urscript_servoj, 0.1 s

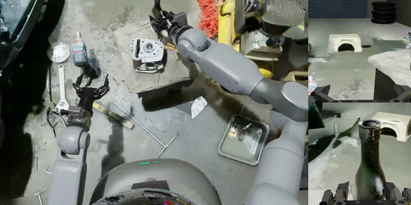R joints 11 58 -54 73 83 -19 17, 781 -50 433, 80 37 -47, 42 -91 0, 50. L joints 75 -75 -30 -115 -14 25 1, 541 207 388, 95 -15 -28, -15 -99 2, 97. Camera 122 -8 1252, 31 -2 -95, -5 -100 0
servoj([0.1996, 1.0181, -0.9407, 1.2698, 1.4526, -0.3250, 0.3033]) # right
rq_move(123) # right
servoj([1.3062, -1.3170, -0.5155, -2.0140, -0.2524, 0.4406, 0.0205]) # left
rq_move(0) # left

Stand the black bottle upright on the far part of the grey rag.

servoj([0.1996, 1.0181, -0.9407, 1.2698, 1.4524, -0.3238, 0.3034]) # right
rq_move(39) # right
